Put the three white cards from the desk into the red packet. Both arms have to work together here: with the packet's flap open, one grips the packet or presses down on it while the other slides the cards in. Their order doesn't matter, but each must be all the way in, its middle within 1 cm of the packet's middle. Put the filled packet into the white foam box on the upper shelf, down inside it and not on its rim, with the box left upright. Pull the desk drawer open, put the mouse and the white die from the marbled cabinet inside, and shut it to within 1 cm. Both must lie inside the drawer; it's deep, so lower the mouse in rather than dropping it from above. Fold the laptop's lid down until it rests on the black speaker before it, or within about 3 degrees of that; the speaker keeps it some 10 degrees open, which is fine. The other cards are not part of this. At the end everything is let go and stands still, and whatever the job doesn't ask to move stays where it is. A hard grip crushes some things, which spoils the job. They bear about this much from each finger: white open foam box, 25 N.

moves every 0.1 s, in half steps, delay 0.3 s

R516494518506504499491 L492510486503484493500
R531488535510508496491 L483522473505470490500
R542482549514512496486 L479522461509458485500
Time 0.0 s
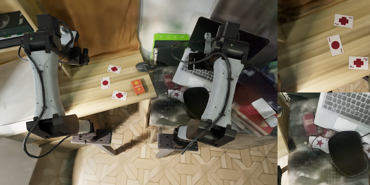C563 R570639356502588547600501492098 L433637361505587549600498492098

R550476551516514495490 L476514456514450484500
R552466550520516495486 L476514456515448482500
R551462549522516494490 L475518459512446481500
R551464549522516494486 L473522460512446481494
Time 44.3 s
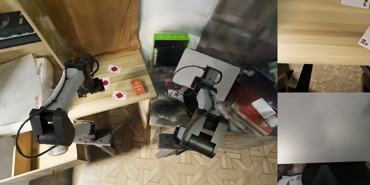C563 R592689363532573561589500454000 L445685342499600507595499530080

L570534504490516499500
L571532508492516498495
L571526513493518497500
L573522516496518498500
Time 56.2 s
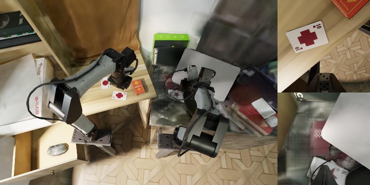C563 R562690367474571566596512525000 L477680347504600503592498461012

R418482515513438511500 L429508483497466502490
R418482515513438511500 L430508484497466502490
R417482513513438511500 L430508482495466503490
R418480512514438512500 L432510481495468503490
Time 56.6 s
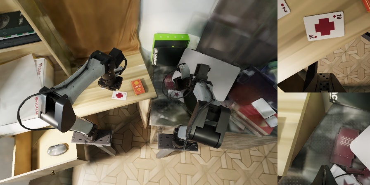C563 R550690369453568556584515552000 L466680345504600505597497478012

R420480511514438512500 L432510481495468503490
R421480513517438513500 L434508480497468502490
R421482513517438513500 L435508481495470503490
R423482512517440513500 L434508480495470503490
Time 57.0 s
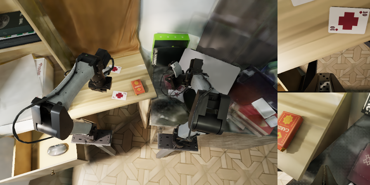C563 R538689370436565540565518574000 L454680343503600505600498496012

R424484514518440515500 L432510481494472501490
R428486513518440515500 L432510481494474501490
R433490513518440517500 L435510481494474501490
R435498512521446520515 L435510479494476501490
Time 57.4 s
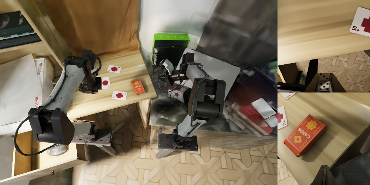C563 R526689371424562520539519590000 L442679341502600505599498516012

R434504515525452525515 L435508479494474501490
R434514510523460530540 L436508476496474500490
R434524510525466537533 L437508473496472500490
R439532507522470540540 L437508470495472499490
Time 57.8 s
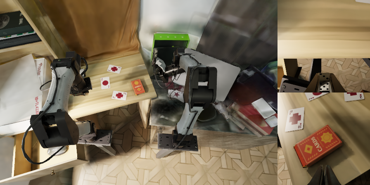C563 R516690372418557500512517598014 L430679338500600505594498534012

R440534506522472543535 L439510469493470500490
R458518507516480535520 L442510467495468499490
R474498507513488525505 L443510464493466497490
R486484508510494517500 L446510461493464497490
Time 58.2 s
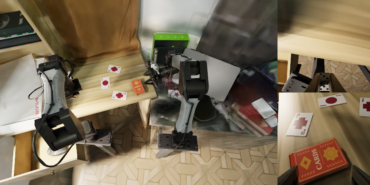C563 R507697373411545490493509599075 L419679334499600505585498552012

R491484508507498515500 L449510459493464497490
R491490505503498512500 L451510455493462497490
R493492504501498509500 L452510452492460495490
R495496503500500507500 L456510447494458494490
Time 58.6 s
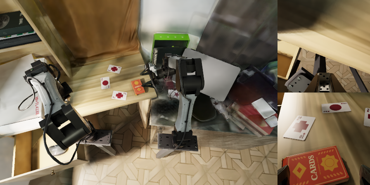C563 R505698373409540488488503599080 L409679328498600505571498570012

R496500500 L458508446494456494490
L461508444495456496490
R498504497 L464508445495456496490
R501504497 L468508440497456495490
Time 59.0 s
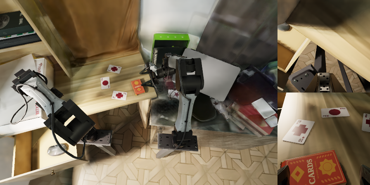C563 R504697374407536488488501599080 L401679319497600503551498586012

R501506497 L471508438496454493490
R501504497 L476508437496454493490
R501504497 L478510441497452495490
R501504497 L482512440497454495490
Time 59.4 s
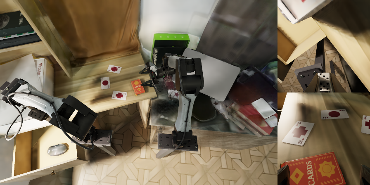C563 R504697374407535488488501599080 L396679308497600503528498596012

R501504497 L489514436497456495490
R501504497 L499524437498458492490
R501504497 L509532438498458492490
R501502497 L511550449499464494490
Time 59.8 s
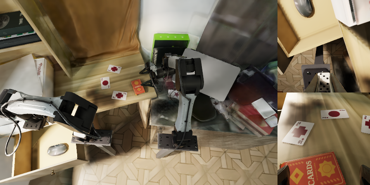C563 R504697374407535488488502599080 L393680298497600502502498600012

L510560459498470497490
L510568475499480494490
L509572485499488494490
L507582493499494494490
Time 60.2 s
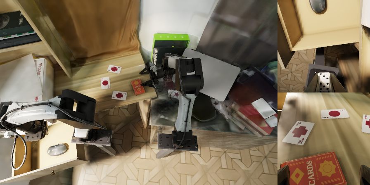C563 R504697374407535488488502599080 L394686289498600501481498598012

L507590496499494494490
L511596498499494491490
L513574499500496488490
L515574498500496488490
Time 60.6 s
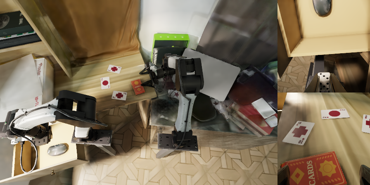C563 R504697374407535488488502599080 L394697287496600501478498598012

L508582498499496491490
L513596499498496489490
L521576499500496488490
L521574499500496488490
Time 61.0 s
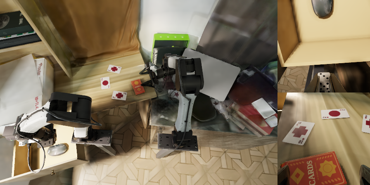C563 R504697374407535488488502599080 L393709287496600501477498597012

L513580499499498491490
L519594500498498489490
L526574500500498488490
L528574499500498488490
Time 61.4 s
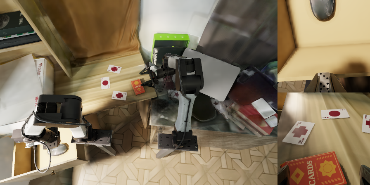C563 R504697374407535488488502599080 L392722287496600501477498597012

L521580499499498491490
L523594500500498488490
L532574502499498487490
L531572500500498488490
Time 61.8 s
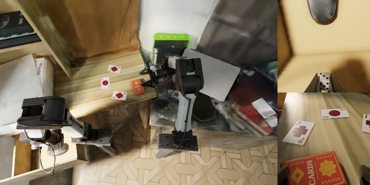C563 R504697374407536488488502599080 L392734287495600501477498597012

L523580500499498491490
L528592499500498488490
L534572502499498487490
L529570501500498488490
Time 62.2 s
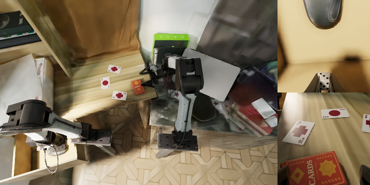C563 R504697374407536488488502599080 L392746287495600501477498597012

L516578500499498494490
L516592500499498491490
L516568500499498491490
L513552499499498494490
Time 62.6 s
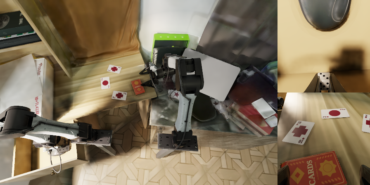C563 R504697374407536488488502599080 L394758287498600501476498597012

L509548499
L511538498
L516524500499498494490
L513514499498498497537
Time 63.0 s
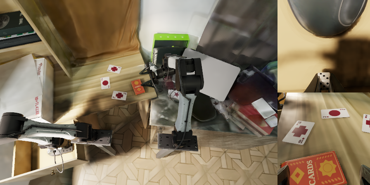C563 R504697374407536488488502599080 L394767287499600501476498597012

L512512500498498497537
L513512499500498496524
L516512500
L512480500
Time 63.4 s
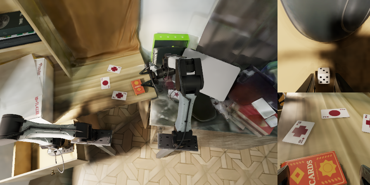C563 R504697374407536488488502599080 L394769287499600501476498597047

L506446499
L493426497
L485414498497498507500
L489416497
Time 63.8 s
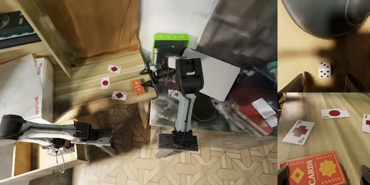C563 R504697374407536488488502599080 L397767287503600502476499597047

L495422499
L495446499
L495456499
L503460501
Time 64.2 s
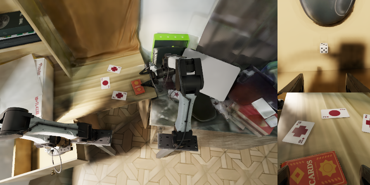C563 R504697374407536488488502599080 L396753287503600502475499597047

L500458500
L497462499
L500470500
L500474500
